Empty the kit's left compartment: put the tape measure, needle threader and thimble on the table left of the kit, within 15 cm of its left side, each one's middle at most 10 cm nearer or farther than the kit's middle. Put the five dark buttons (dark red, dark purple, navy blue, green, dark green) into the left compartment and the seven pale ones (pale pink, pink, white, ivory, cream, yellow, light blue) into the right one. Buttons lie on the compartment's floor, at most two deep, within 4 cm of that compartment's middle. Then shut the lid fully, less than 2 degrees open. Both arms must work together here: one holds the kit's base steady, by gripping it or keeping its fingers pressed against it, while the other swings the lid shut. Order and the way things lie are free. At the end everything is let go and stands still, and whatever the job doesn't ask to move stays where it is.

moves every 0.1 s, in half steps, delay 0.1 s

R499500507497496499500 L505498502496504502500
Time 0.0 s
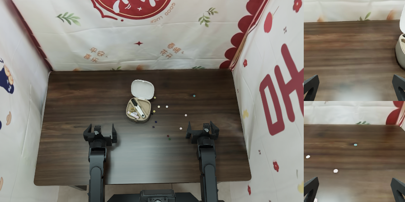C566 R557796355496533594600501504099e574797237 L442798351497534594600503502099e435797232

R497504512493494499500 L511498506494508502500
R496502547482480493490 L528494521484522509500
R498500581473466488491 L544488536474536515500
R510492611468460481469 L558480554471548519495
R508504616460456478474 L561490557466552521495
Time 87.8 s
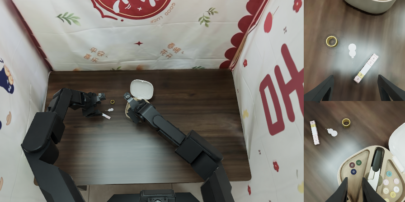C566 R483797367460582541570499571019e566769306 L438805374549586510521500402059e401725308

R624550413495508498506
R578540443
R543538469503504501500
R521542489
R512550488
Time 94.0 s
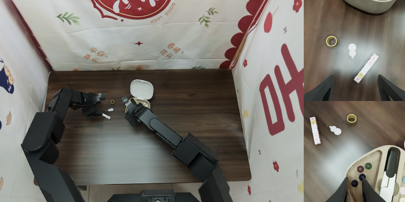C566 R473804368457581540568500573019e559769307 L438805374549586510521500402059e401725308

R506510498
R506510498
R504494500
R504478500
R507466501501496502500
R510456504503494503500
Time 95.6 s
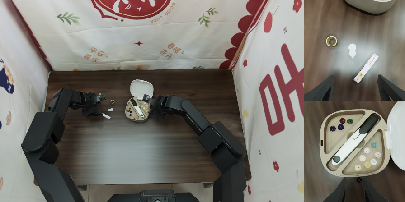C566 R498803371446582516529501596023e582756313 L438805374549586510521500402059e401725308

R515540509
R504550505
R510554502498504494500
R501546497
R497534493
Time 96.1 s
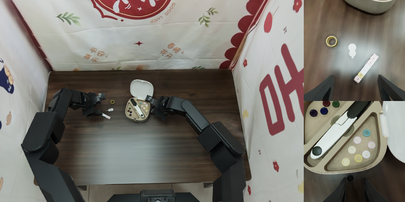C566 R500811374448583519532499595023e581756313 L438805374549586510521500402059e401725308

R501530491
R503522492
R501516493
R499512492
R499510492
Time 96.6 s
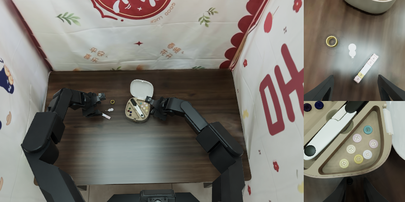C566 R501814374448584518532499595023e579757313 L438805374549586510521500402059e401725308

R499510492
R499510492
R499508494
R498504496
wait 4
R498502494
R496502491
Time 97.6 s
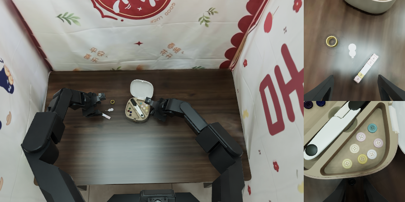C566 R500815373448584517532500595023e579758313 L438805374549586510521500402059e401725308

R497504493
R497502497
R498504501
R498506501
R497508499
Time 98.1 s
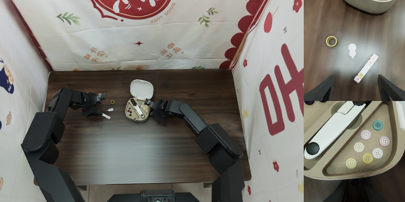C566 R500816372448584518531499595023e579758312 L438805374549586510521500402059e401725308

R499510498
R499512498500500500495
R499512498499500498495
R501512497497500499490
R501510497497500499493
